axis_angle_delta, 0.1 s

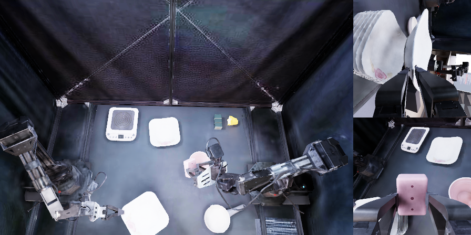R 1 -83 303, 41 64 -65, 47 -76 -45, 35. L -149 184 202, 7 -88 -47, -7 -48 88, 6. Camera -236 5 1243, 43 -3 -90, 1 -100 3

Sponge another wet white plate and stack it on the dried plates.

right gripper: 0.0
left position: 0.1 0.1 -2.6; rotation: -0.82 0.06 0.57 2.5; gripper: 0.0
